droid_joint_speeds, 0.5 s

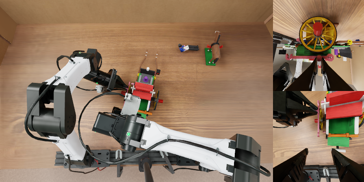R joints 74 95 76 -54 24 86, 173 76 168, 46 13 -88, -23 -94 -26, 61. L joints -7 113 75 -65 57 -77, 301 77 128, -20 -82 -53, 97 -23 -2, 12. Camera 59 26 791, 32 0 -95, -2 -100 0

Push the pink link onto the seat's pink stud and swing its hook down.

[0.00, 0.00, 0.00, 0.00, 0.00, 0.00, 0.33, -0.02, -0.01, -0.01, 0.03, 0.00, -0.03, 1.00]
